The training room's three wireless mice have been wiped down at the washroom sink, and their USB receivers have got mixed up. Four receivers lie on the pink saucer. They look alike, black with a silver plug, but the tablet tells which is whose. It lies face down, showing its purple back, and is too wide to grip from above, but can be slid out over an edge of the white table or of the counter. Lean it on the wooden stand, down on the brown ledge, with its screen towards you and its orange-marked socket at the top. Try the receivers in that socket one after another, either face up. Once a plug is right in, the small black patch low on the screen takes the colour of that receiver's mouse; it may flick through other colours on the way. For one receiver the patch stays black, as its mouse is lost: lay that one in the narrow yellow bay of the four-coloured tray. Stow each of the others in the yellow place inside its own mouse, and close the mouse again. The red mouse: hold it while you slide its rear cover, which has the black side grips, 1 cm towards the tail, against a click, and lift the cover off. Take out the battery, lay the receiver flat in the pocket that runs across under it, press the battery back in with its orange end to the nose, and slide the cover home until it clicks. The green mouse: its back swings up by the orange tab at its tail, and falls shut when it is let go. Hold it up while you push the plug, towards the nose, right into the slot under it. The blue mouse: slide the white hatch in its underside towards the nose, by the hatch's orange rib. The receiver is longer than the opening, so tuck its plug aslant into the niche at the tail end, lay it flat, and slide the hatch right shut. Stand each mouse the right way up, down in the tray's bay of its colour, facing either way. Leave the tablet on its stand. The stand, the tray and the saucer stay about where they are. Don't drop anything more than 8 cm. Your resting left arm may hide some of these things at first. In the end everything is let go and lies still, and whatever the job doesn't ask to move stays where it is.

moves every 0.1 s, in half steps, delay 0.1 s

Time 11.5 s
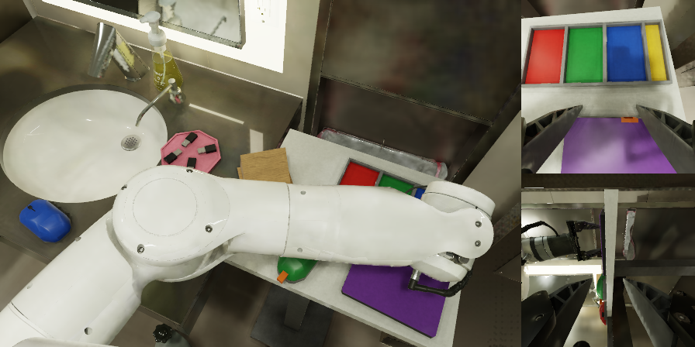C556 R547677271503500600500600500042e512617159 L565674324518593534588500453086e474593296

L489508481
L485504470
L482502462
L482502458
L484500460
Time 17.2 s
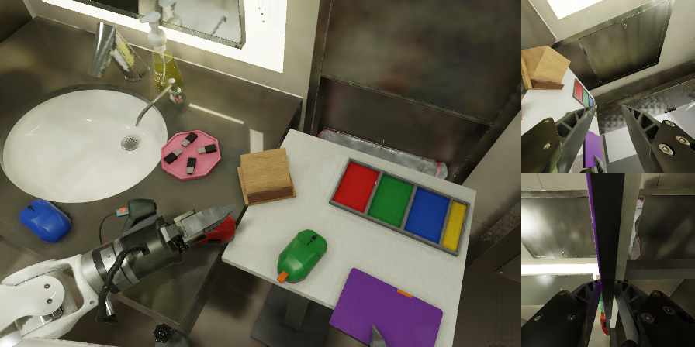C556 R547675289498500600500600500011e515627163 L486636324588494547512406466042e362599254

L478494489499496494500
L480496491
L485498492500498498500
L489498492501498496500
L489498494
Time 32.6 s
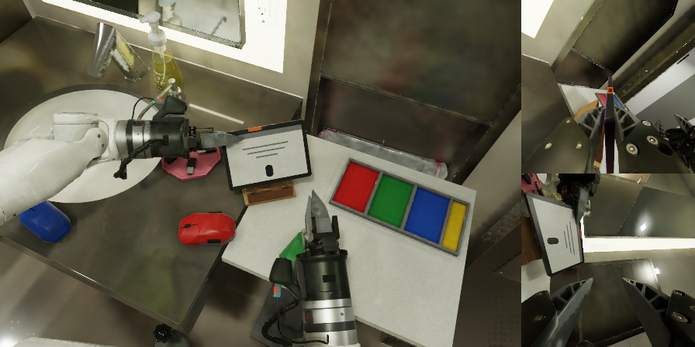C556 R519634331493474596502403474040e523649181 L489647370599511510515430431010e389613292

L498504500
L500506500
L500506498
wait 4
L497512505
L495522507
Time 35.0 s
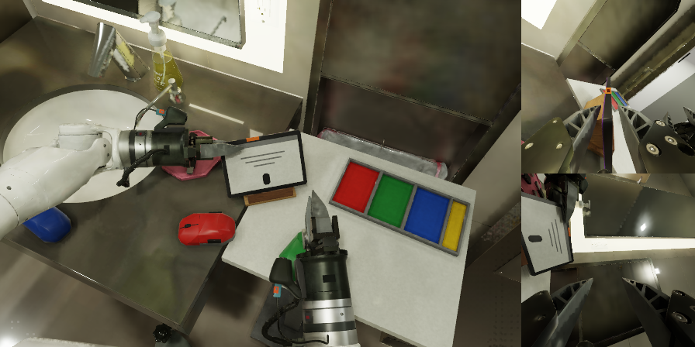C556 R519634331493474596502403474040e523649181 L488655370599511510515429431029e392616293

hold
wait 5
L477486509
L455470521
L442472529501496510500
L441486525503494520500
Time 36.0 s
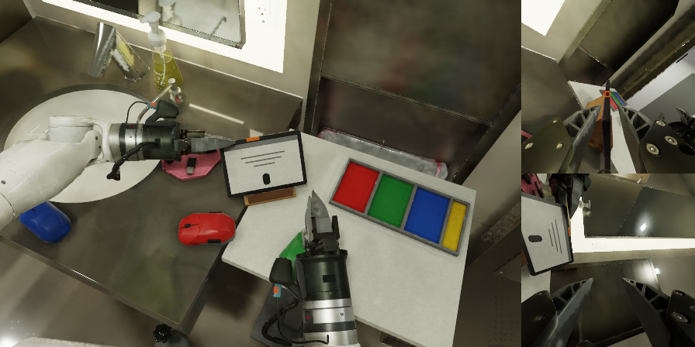C556 R519634331493474596502403474040e523649181 L482652372599512509515429431029e392614293

L455500513504496528500
L470512502505496532500
L476514500505498534500
L473516498503498536500
L474514500505498534500
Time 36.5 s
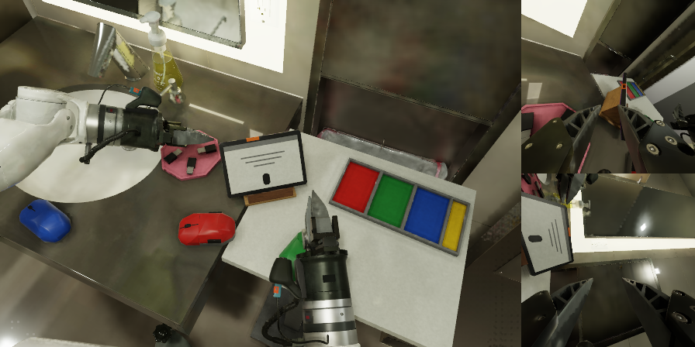C556 R519634331493474596502403474040e523649181 L471654375591539514537439430029e385605291

L473514498505498534500
L473516498503500536500
L474514500503500534500
L474514502503498534500e498486500
L472516500503500536500
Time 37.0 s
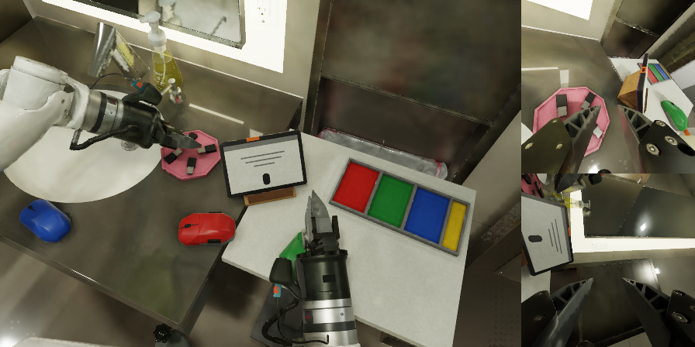C556 R519634331493474596502403474040e523649181 L463659376573566517556456429029e382598289

L474512500503500534500
L474514502503500534500
L474516500501502534500
L474514500501502534500
L476514502501500532500e518460515
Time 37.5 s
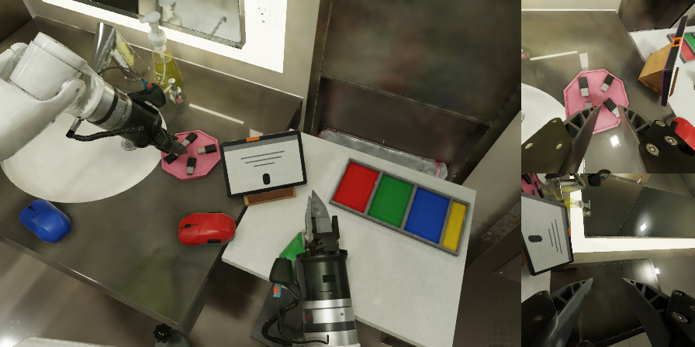C556 R519634331493474596502403474040e523649181 L455664376548586518567478429030e384594291

L480514501500500528500e522446515
L480512499502502524500
L486508498500502514500
L492506499499500510500
L488506502500500512500
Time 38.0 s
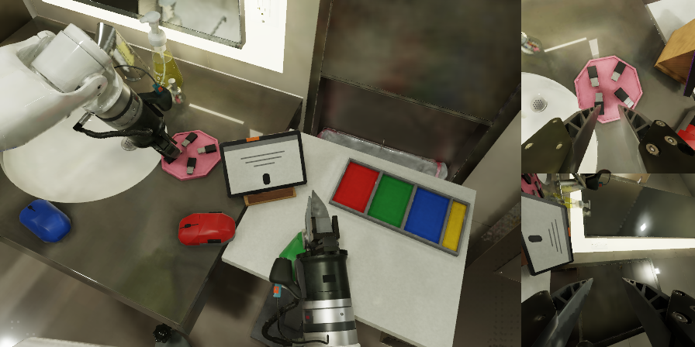C556 R519634331493474596502403474040e523649181 L451667376530594518569492428029e389585295

L484506500500500516500
L484508500500500516500
L488506500500500514500
L494504499499500506500
hold
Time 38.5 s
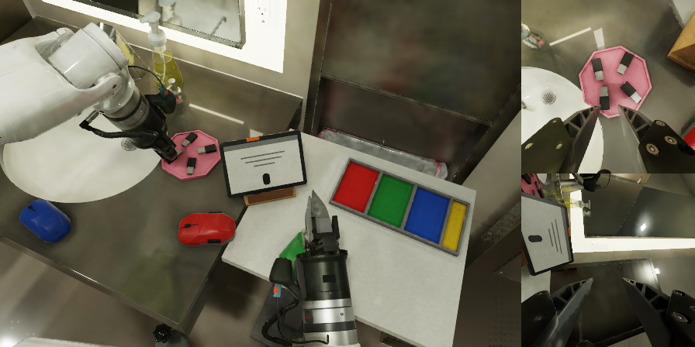C556 R519634331493474596502403474040e523649181 L448668376519597518570500428029e394578297

hold
hold
hold
L499512504500496500500
L497520508
L497524505500494500500
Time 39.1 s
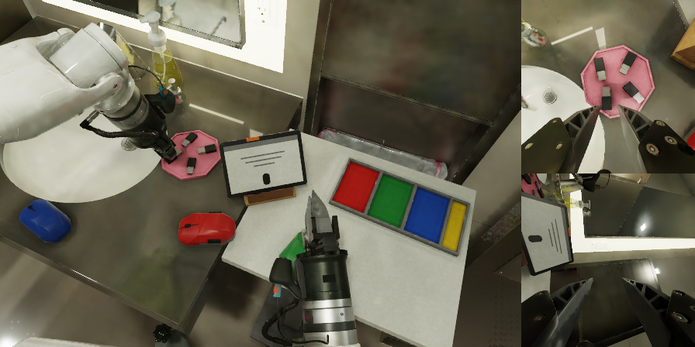C556 R519634331493474596502403474040e523649181 L447669377518597519571500429029e394578297

L497518505e513486504
L498516500498496500500e517478506
L493512505
L495514505
L502516502
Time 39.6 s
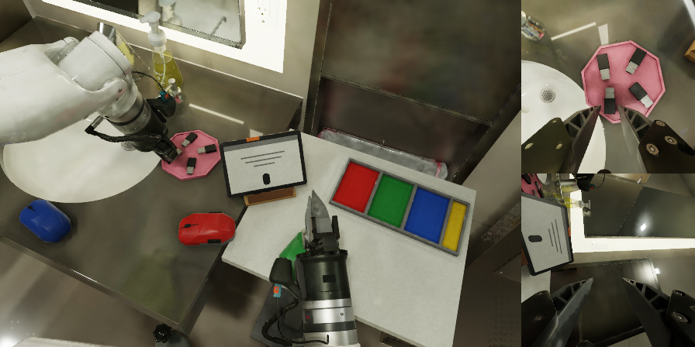C556 R519634331493474596502403474040e523649181 L446673378517597519573500432030e397577298

L502514500e517480504
L502508500e516478502
L494500501
L498500498500498500471
L500500500500498500471
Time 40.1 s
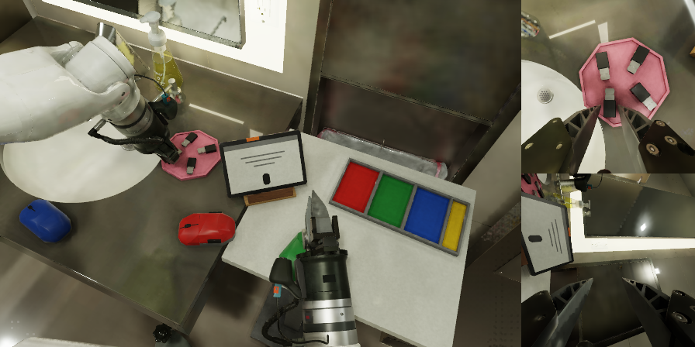C556 R519634331493474596502403474040e523649181 L447675378517597519573500432023e399575299

L500500498500500500484
L502500498500500500484
L502500500500500500484
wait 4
L504472499502506502490
L508444501505512503490
L521446505507524507490
L527466504510532513490e534454499
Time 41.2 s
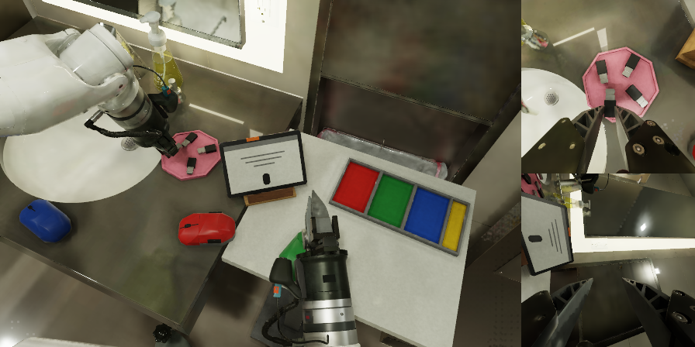C556 R519634331493474596502403474040e523649181 L448668379516597520569503428017e400571298

L527476502510534513490e538454498
L521476503510534515490
L521478503510534515490
L529476502510534513490
L527476504510534513490
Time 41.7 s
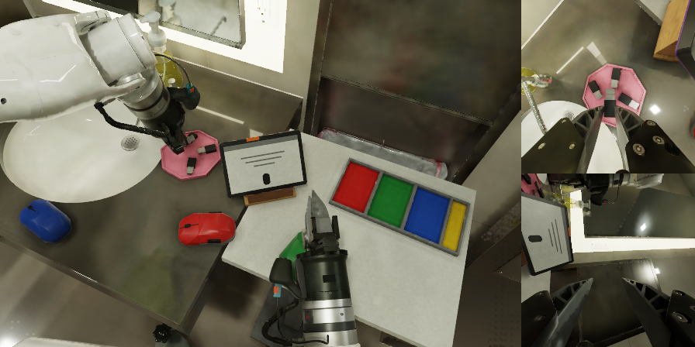C556 R519634331493474596502403474040e523649181 L455661380512596525542518411017e408562298

L527478502510534515490
L527478502508534515490
L527480502508534515490
L525480504508534515490
L527480502506534515490
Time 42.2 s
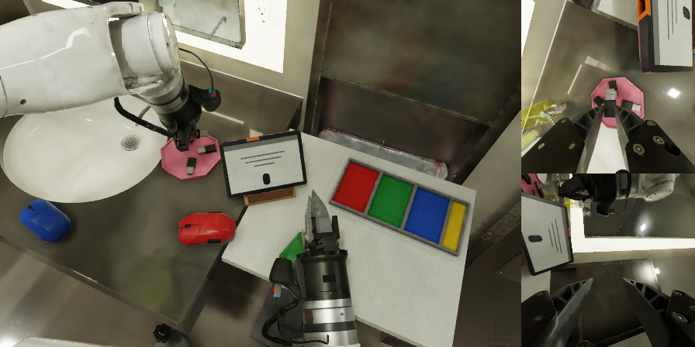C556 R519634331493474596502403474040e523649181 L463656381508595530509529405017e415556297

L525480502509532517490
L523480507509532517490
L527484502507534517490
L525482504507534517490
L523482505507532517490
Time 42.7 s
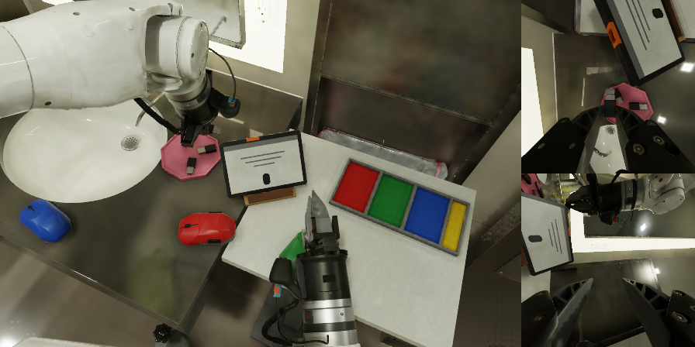C556 R519634331493474596502403474040e523649181 L470651382504594534475534409017e423552296

L523484505507532517490
L525486502507532519490
L525486504507532519490
L525486504505532519490
L523486505505532519490
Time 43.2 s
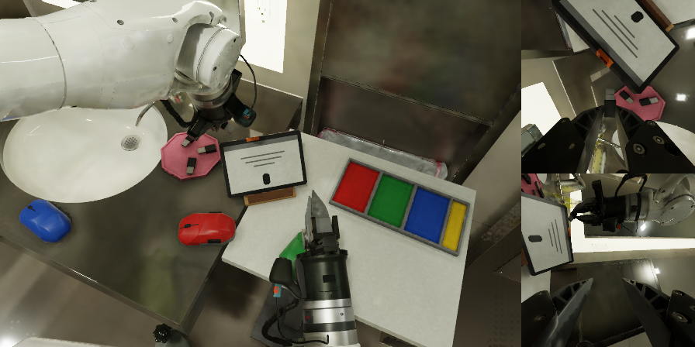C556 R519634331493474596502403474040e523649181 L477648382500592539444532424017e431550295

L525486504505532519490e522502501
L523488505505532519490e522502501
L529492504503532520490
L527492502503530522490
L523492505503530522490
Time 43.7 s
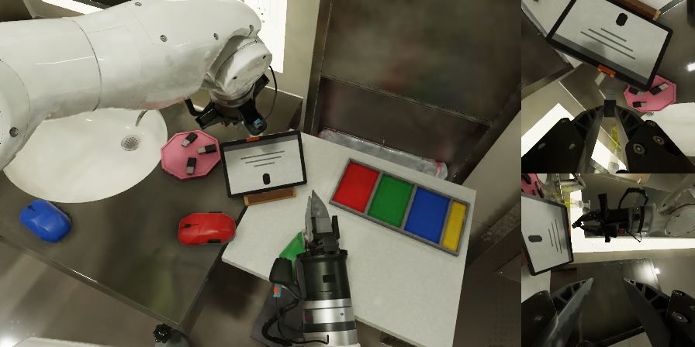C556 R519634331493474596502403474040e523649181 L485645383495590544419522446017e439549294

L523492503503530522490
L523492505503530520490
L521494503503526518490
L513496504502518514490
L510502499501510508490
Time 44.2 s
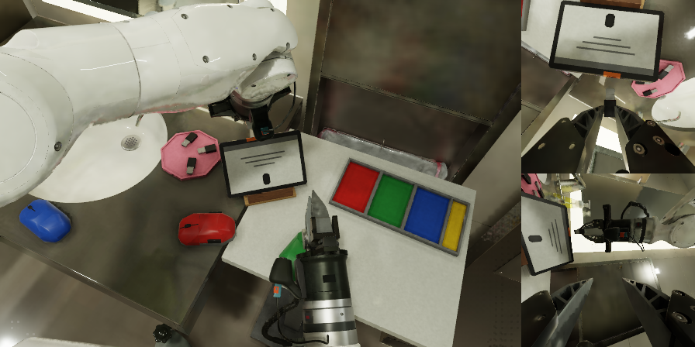C556 R519634331493474596502403474040e523649181 L491643384492588548405508469017e446550293

L505504495501506506490
L505508491501508506490
L506508489501508506490
L506506489501508506490
L503504493501506504490e498502502
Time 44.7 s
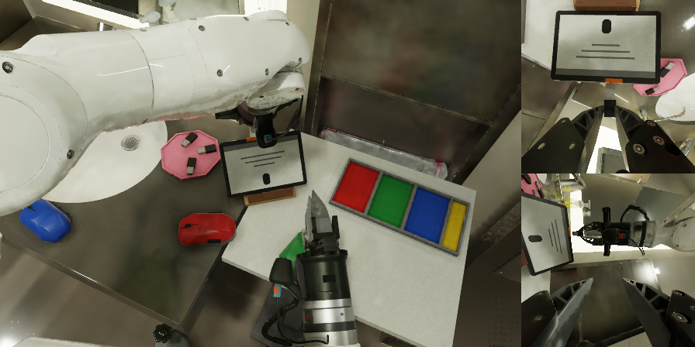C556 R519634331493474596502403474040e523649181 L493644382491587549403503476017e449550292

Le495504505
hold
hold
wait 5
L496504499500498500490
L492510499
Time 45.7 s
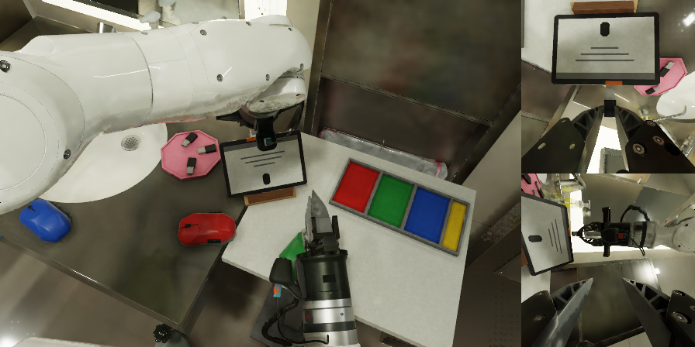C556 R519634331493474596502403474040e523649181 L493645382490586549402502478017e448550293

L492512499500496502490
L495508497
L501506494
L501504496
L504504497
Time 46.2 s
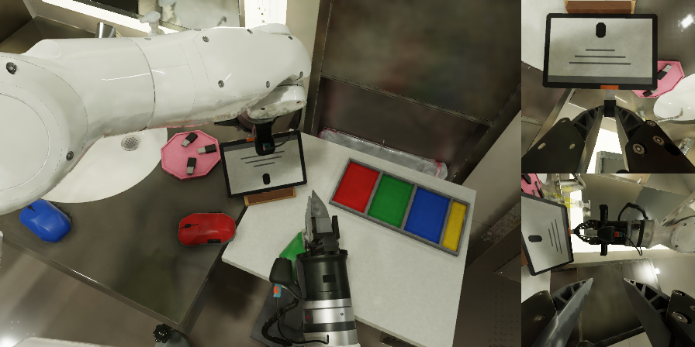C556 R519634331493474596502403474040e523649181 L492647381488586549403501476017e448550293

L504504497
L503504495
L503504495
L501502496
hold
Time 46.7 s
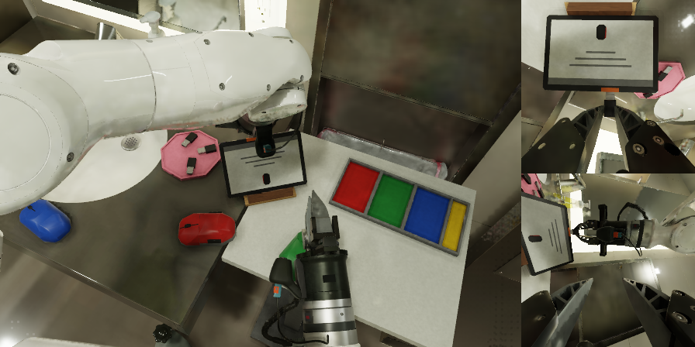C556 R519634331493474596502403474040e523649181 L492648380489586549403501476017e449550293

hold
hold
hold
hold
L502504498
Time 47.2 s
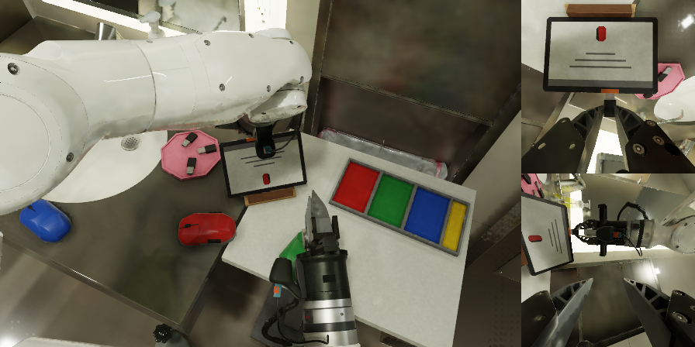C556 R519634331493474596502403474040e523649181 L492648380489586549403501476017e449550293

L503508493
L503508493
L503508492
L502512490
L502512490
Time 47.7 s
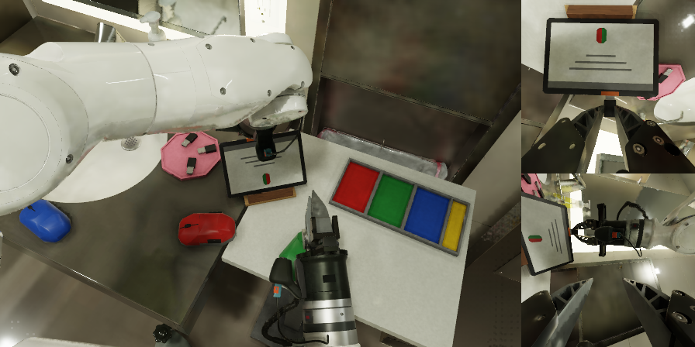C556 R519634331493474596502403474040e523649181 L492649379489586550403501476017e449550293

L501506494
hold
hold
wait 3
L500500500504502499490
L500498500508502503490
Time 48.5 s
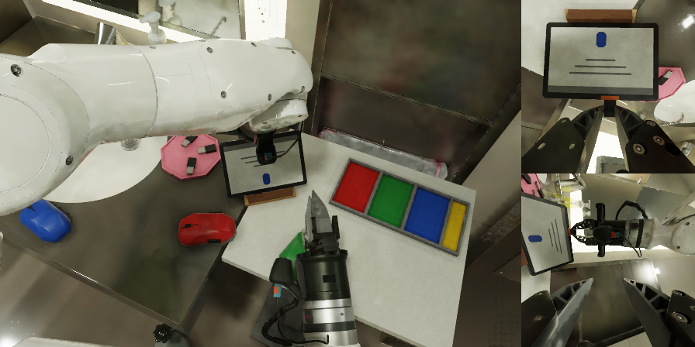C556 R519634331493474596502403474040e523649181 L493650378489586550403501476017e449550292

L501494504507500503490
L499490510
L495478521
L493470531
L494476525
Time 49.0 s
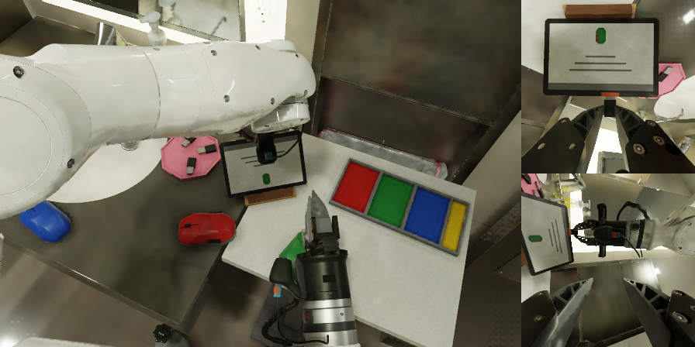C556 R519634331493474596502403474040e523649181 L492648380488584552403500477017e449549292

L498490512
L499496504
L499496504
L499496504
L499496504
L499496504
L499498504
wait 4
R528492496 L503488495495496493490
R557484492 L505476491488490488490
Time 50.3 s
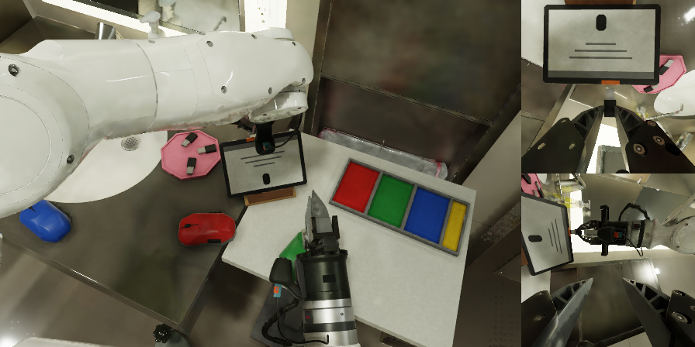C556 R520633331493474596502403474040e523649181 L492645382488584552403502476017e449549292

R567480490 L505468491486488488490
R565480490 L512482484488486486490
R567478490 L515498476489484483490
R565478490 L514506470490484485490
R563480491 L513510468488486486490
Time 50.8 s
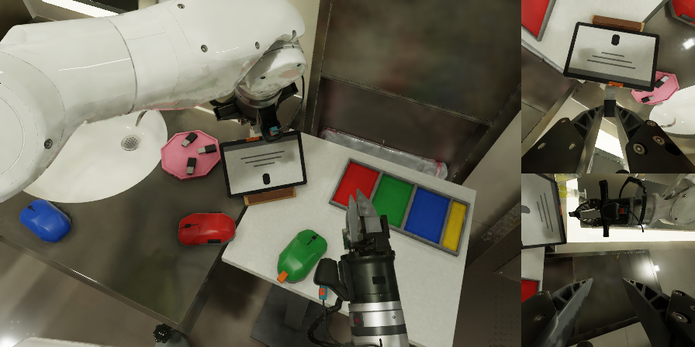C556 R537629329493474596503403474040e529649180 L494641378494591542408511463017e445549293

R565480490 L517514465488486486490
R565478490 L515516467488484486490
R538486494 L520522459484482484490
R510494499 L523526452479478483490
L527530448477478481490
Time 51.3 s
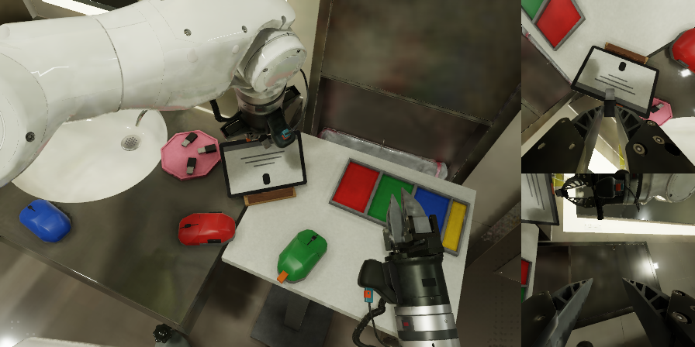C556 R550625327493474596502403474040e535648179 L498645369501595530417518447017e442550294

L527530452477478481490
L525532452477476483490
L525534452477476483490
L525538452476476485490e481532523
L525542450476476485490e483536523
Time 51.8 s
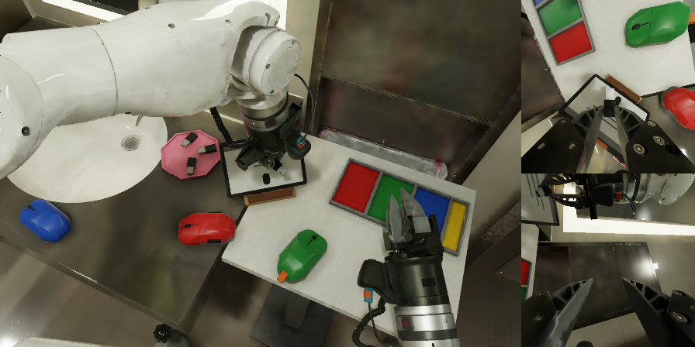C556 R550625327493474596502403474040e535648179 L504652358512598512435518426017e439555298

L527544450474476486490
L523546452474476490490
L518550457476478491490
L513546468483480494490
L510540472485484496490
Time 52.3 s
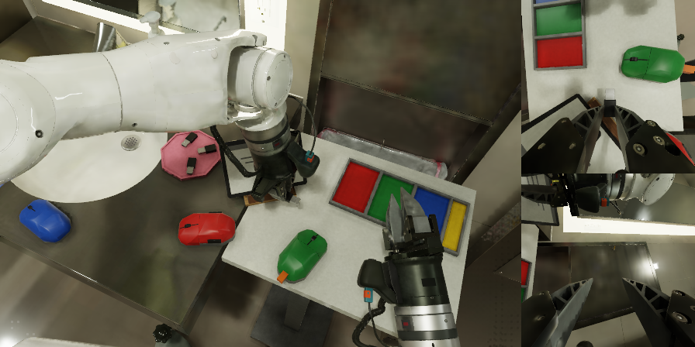C556 R550624327493474596502403474040e535649179 L510664347521598496455506411017e436563303

L509522478490492498490
L504520489496496499490
L505522495498498498490
L502526490
L503520492496498499490
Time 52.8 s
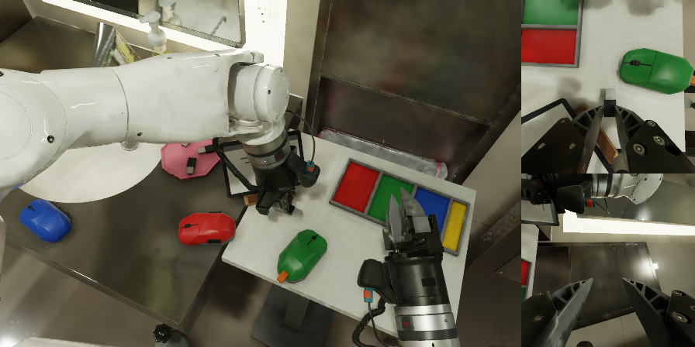C556 R550624327493474596502403474040e535649180 L511670344523597492461501408017e436567305

L503516493e495518507
L501514496
L503510495
L503512495
L502514498
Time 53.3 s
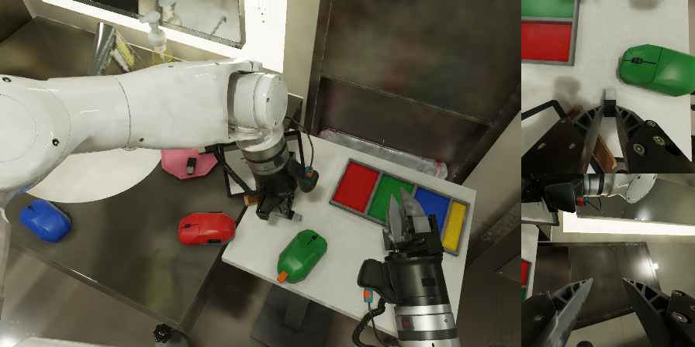C556 R550624327493474596502403474040e535649180 L511674343524597490462500408017e435570306

L501510496
L502506498
L504502497
L501502496500500500514
L501502496500500500514
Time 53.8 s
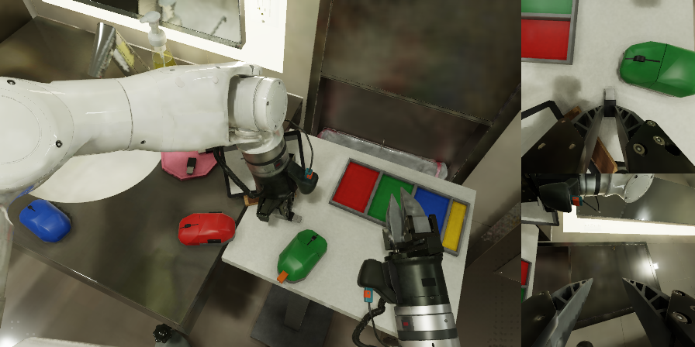C556 R550624327493474596502403474040e535649180 L511676343524597490462500408018e435571306

L501500496498500500511
hold
hold
hold
hold
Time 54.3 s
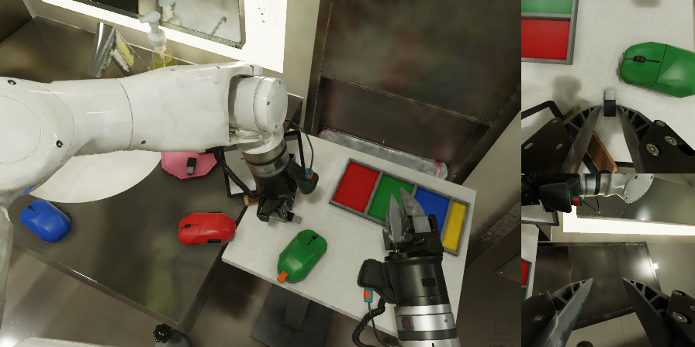C556 R550624327493474596502403474040e535649180 L511676343524597490462500408029e435571306

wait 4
L492470503
L485442506
L463440511502502500507
L444456504502504500507
L436468501
L435470499502504500508
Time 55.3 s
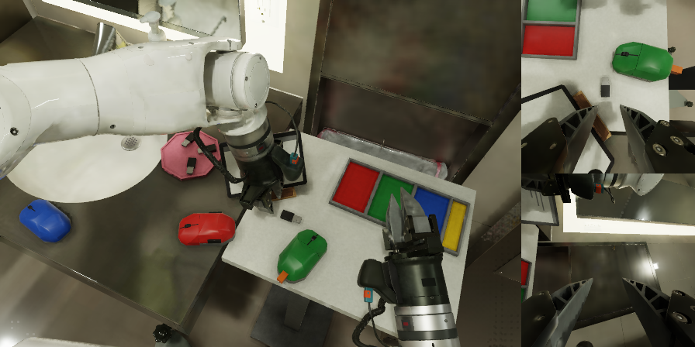C556 R550624327493474596502403474040e535649180 L503665344524597489460500408036e428565304

L433472498500504502508
L431474498500504502505e441490484
L460484500e460498492
L462484500500502498508
L445478498500504500508
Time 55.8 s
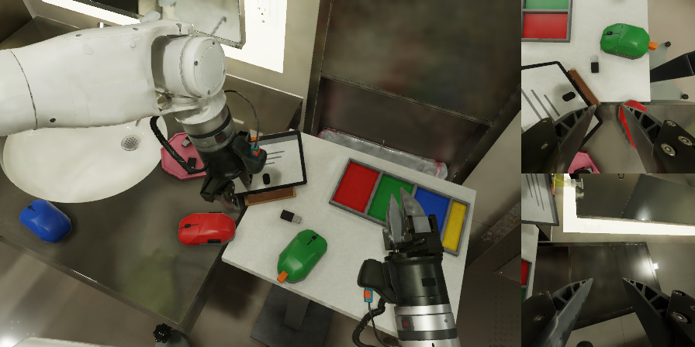C556 R550624327493474596502403474040e535649180 L488659343523597489458500409046e416561300

L428476505
L460486500
L458488500502504500508
L441484499502506500508
L428480503
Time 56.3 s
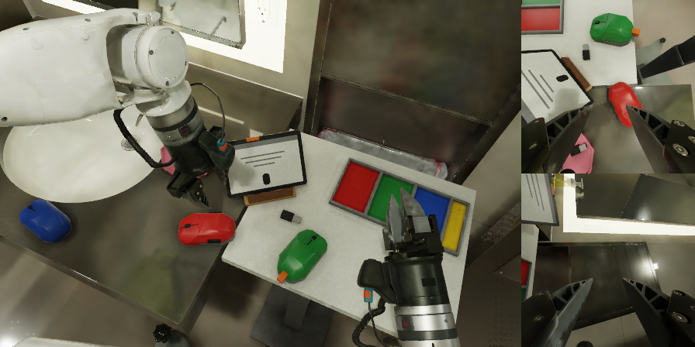C556 R550624327493474596502403474040e535649180 L475655343523597488455500411057e407559296

L460488500
L458490500500504502508
L439490497500506502508
L426488503
L458492500
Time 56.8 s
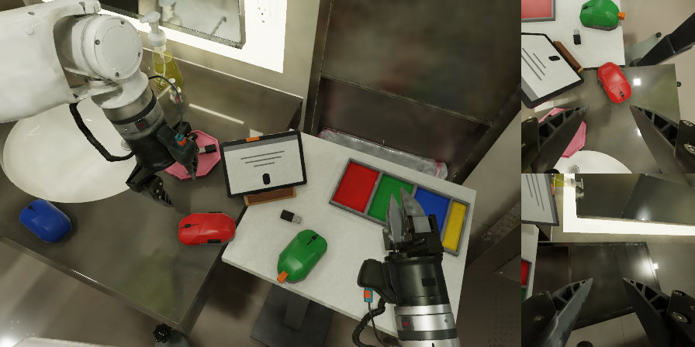C556 R550624327493474596502403474040e535649180 L460652343522597488453500412066e398558291

L458494500502502500508
L439496499500506500508
L423496501500504500505
L456496502
L456498502502500500508
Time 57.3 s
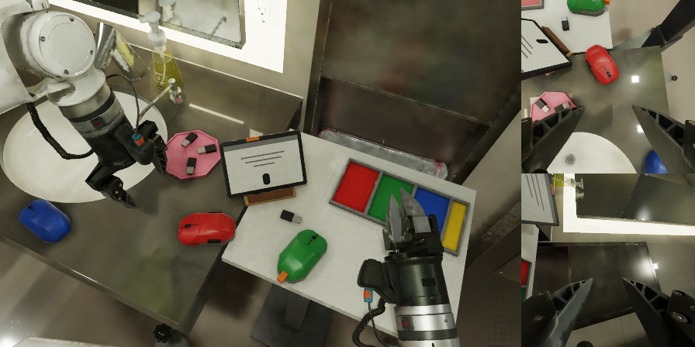C556 R550624327493474596502403474040e535649180 L446651342522597487450500413075e390560286

L439502501500504500508
L425504499
L456502502e490492485
L456504502502502500500e494490485
L438508503
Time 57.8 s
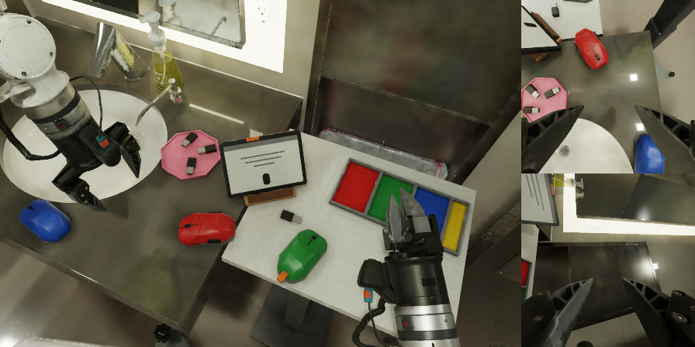C556 R550624327493474596502403474040e535649180 L433651342522597486448500415082e385561282

L423512501500502502500
L456504502
L458506502
L441512501502504500500
L425518501e490500485
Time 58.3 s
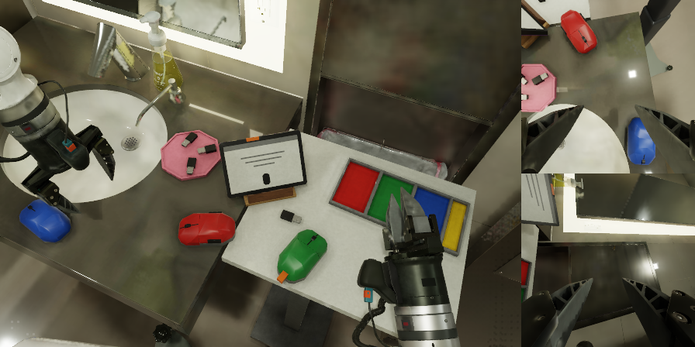C556 R550624327493474596502403474040e535649180 L419654342521597486445500416082e381563279

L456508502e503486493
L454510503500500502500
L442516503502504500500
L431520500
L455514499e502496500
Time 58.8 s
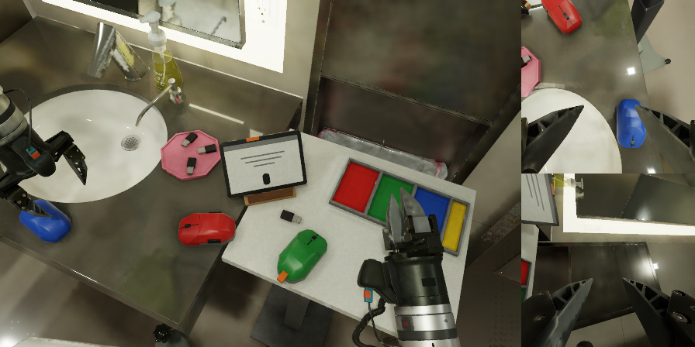C556 R550624327493474596502403474040e535649180 L404658342520597486443500418082e379563276

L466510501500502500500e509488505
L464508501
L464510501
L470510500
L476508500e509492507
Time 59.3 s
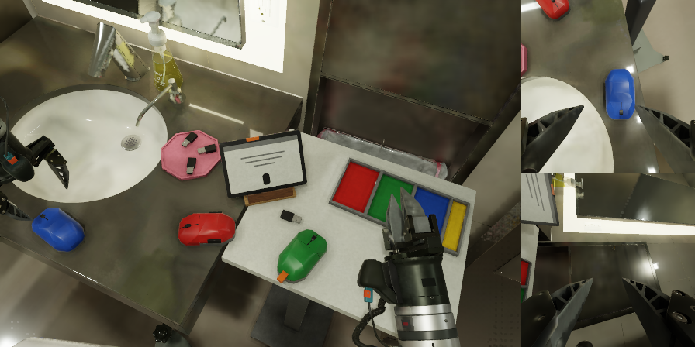C556 R550624327493474596502403474040e535649180 L396661342520597486442501419082e379564276

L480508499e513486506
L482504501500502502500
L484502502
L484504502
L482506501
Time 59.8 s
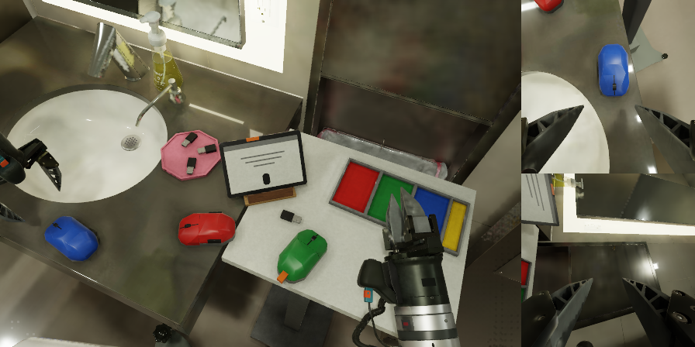C556 R550624327493474596502403474040e535649180 L392662342520597486441500419082e380563277

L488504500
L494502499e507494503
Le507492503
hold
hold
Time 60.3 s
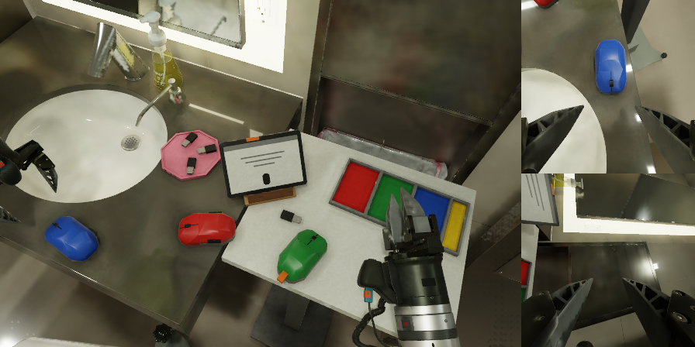C556 R550624327493474596502403474040e535649180 L390663341520597485441500419082e381562278

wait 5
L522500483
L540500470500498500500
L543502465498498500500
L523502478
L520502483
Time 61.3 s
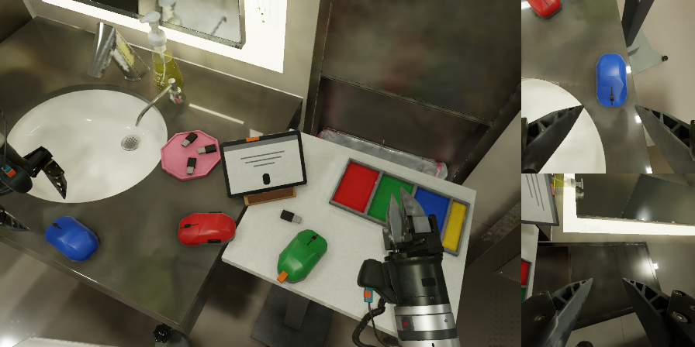C556 R550624327493474596502403474040e535649180 L396663337520597486442500418082e379560274

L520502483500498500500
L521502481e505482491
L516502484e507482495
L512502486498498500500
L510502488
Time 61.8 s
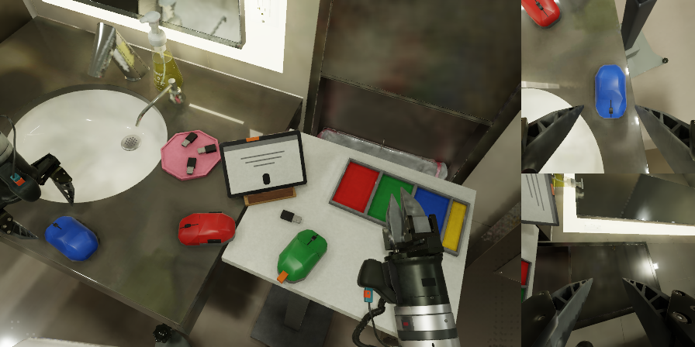C556 R550624327493474596502403474040e535649180 L400663333520597486443500418082e380557272

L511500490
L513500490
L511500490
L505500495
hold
